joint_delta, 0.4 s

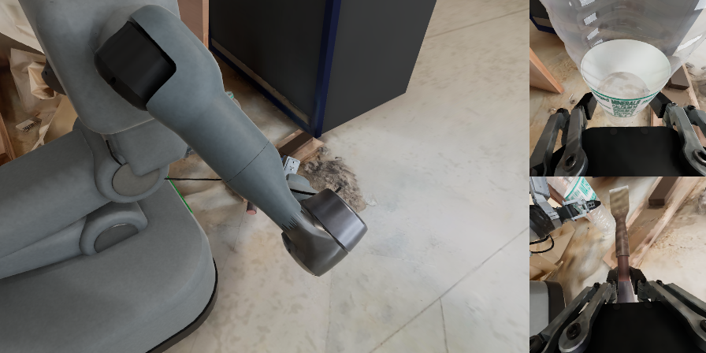R joints -34 45 -57 87 64 -10 -15, 294 -4 105, 11 74 -66, 71 -53 -47, 20. L joints 77 -60 15 -92 -42 -16 -59, 364 257 115, 77 35 -53, 42 -91 1, 77. Camera -120 -661 993, 38 56 -74, 83 -56 0

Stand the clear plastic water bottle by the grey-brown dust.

R434564563511624485651480 L502509498474498515488459
